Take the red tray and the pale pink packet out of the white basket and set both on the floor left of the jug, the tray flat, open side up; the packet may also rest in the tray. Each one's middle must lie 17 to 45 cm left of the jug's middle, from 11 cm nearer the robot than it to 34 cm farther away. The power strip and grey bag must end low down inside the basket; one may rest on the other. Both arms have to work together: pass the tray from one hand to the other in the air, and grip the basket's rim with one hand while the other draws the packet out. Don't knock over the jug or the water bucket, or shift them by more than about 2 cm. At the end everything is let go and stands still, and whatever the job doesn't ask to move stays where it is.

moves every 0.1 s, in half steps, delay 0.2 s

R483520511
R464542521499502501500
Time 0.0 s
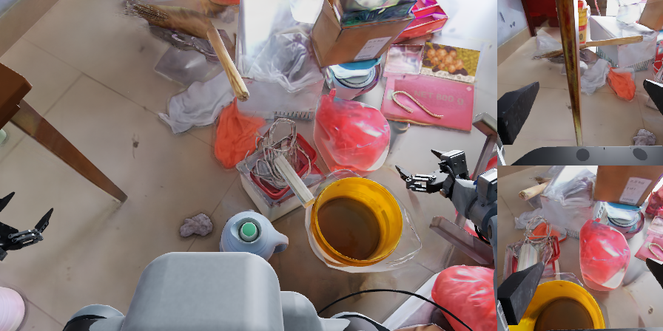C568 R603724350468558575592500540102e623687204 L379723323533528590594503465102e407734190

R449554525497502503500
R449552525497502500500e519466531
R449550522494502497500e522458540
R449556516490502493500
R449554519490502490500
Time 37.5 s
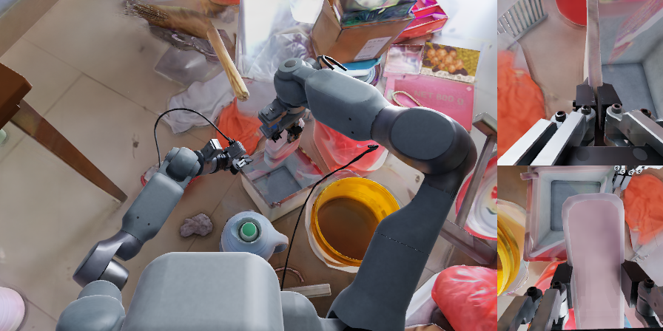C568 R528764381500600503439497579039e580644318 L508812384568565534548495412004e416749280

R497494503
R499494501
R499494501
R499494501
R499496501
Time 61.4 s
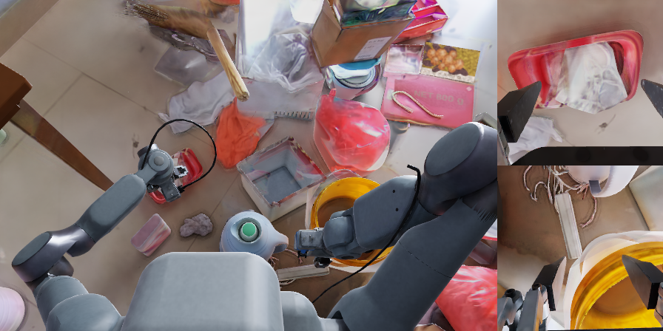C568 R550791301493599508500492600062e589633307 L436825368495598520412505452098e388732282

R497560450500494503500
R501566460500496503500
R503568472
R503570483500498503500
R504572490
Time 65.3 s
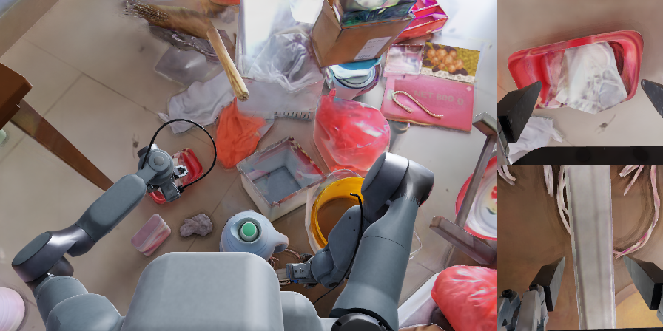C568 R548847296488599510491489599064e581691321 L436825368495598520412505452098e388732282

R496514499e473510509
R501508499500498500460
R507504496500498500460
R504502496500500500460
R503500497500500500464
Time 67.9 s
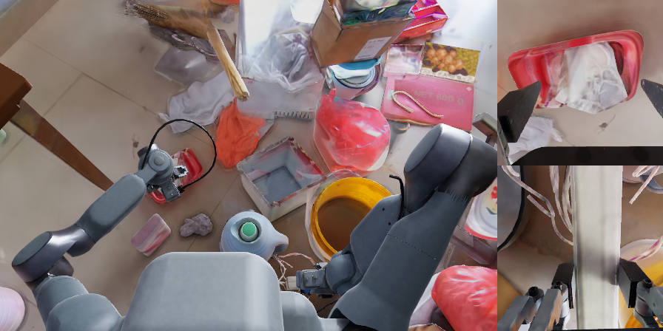C568 R552796283492600503496496600037e589643311 L436825368495598520412505452098e388732282

R503410569496510499490e490376406
R503430586497510500490e497414419
R504446593499510501490
R505462592500510500490
R504470588503510500490
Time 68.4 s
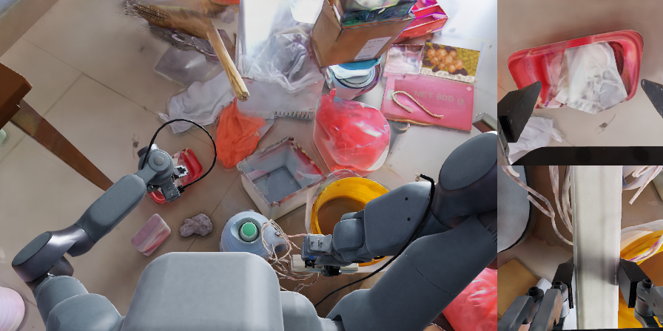C568 R553777294493600497505504600037e587616295 L436825368495598520412505452098e388732282

R498478585501508501490
R496480585501508501490
R493486588503508500490e503508509
R489490583501510501490e505514514
R479494582501510501490
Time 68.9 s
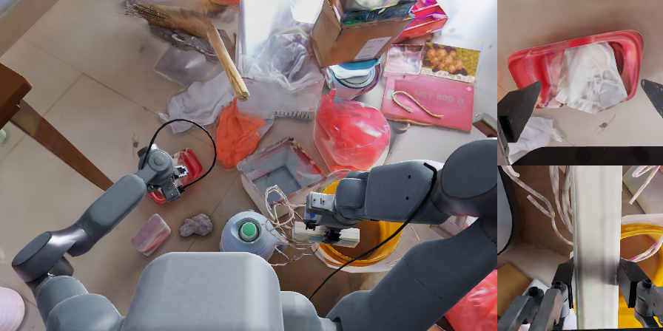C568 R554771313493600495514505599037e584612292 L436825368495598520412505452098e388732282

R477498583503510500490
R470504579504510501490
R468508576504510501490e495528532
R462512573504510501490e489530535
R456514570506510503490
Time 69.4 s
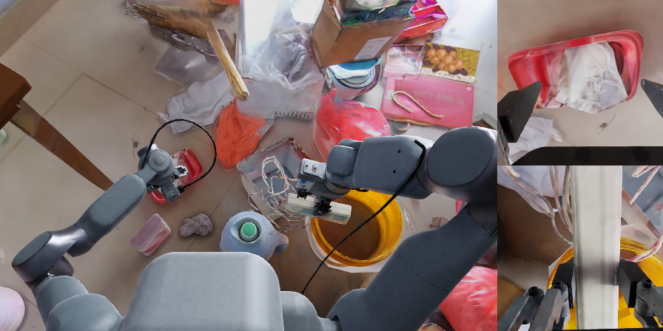C568 R549771333492600497525505597037e581617299 L436825368495598520412505452098e388732282

R456518567506510503490
R455520563506512503490
R454522564507512502490
R452520563506512503490e463528536
R470512540504506501490e471514522
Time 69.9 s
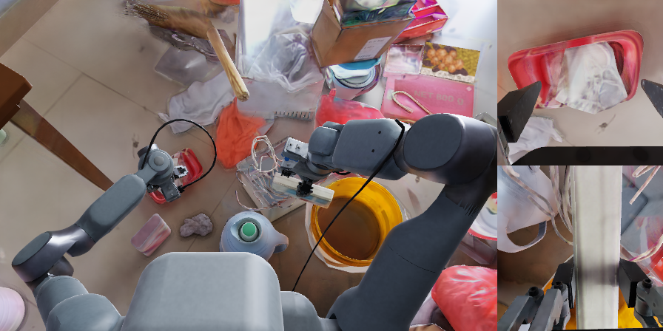C568 R539775346490600500535503594037e578623307 L436825368495598520412505452098e388732282

R474510539504506501490
R470512540504510501490
R467512543504508501490
R480504528
R483502522503504500490
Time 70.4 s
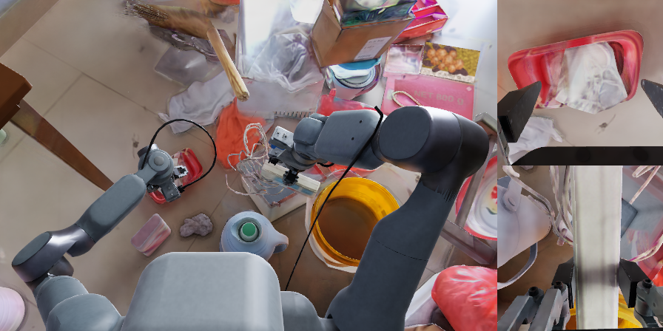C568 R531780356490599503543502590037e571629314 L436825368495598520412505452098e388732282

R483504522
R480504522503504503490
R484502521
R487502518
R486502517503502500490
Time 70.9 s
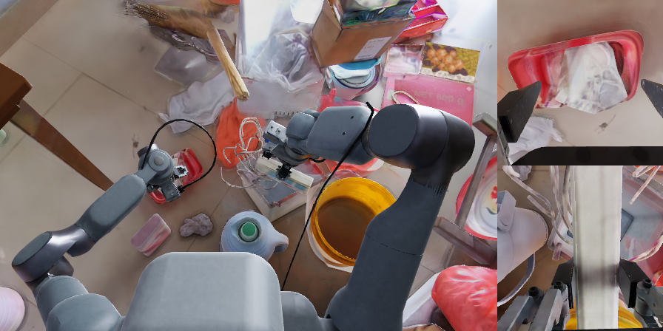C568 R528781360489599504546501589037e569631316 L436825368495598520412505452098e388732282

R484502515
R484502518501502501490
R490500515
R493498510
R496496504
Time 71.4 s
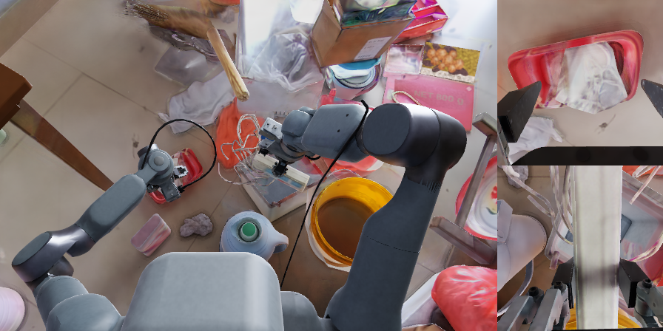C568 R526782362489599505548501588037e568633317 L436825368495598520412505452098e388732282

R494496503
R496498504
R497498503
hold
hold
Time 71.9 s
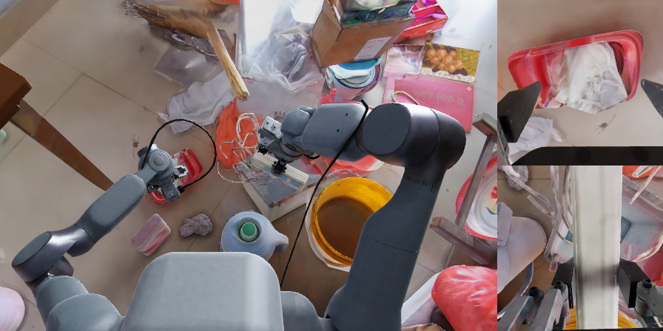C568 R525782363489599505548501588037e567635318 L436825368495598520412505452098e388732282

hold
R497526506 L499512501
R494552511 L496524504
R494570511 L494532503501498499500
R496570513 L496534501
R497568514 L494536500499498499500
R496568513e504566521 L497534503
R497568508e508570517 L494534503500498500500
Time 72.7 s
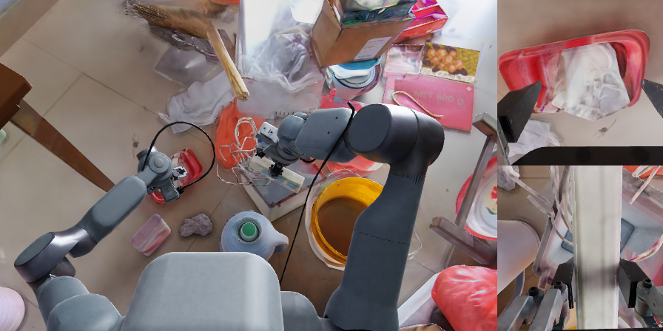C568 R524797365489599505548501588037e565646323 L434832370496598521413507451098e390733282

R499570504 L496534501
R500570503 L496534501499498499500
R500570503 L497534503
R503570500e507568507 L496534504
R506570500e510570504 L497534503
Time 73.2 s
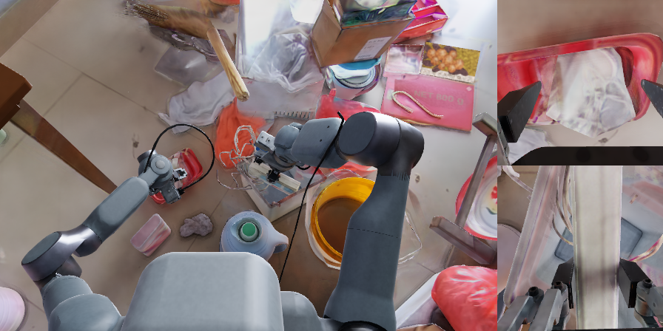C568 R523812367489599505548501588037e564660327 L433839371496598521414508450098e392735282

R503570497 L499534504
R501570499 L499532504
R501570499 L500530503
R504564499 L499524501
R504542499e503544497 L499516501
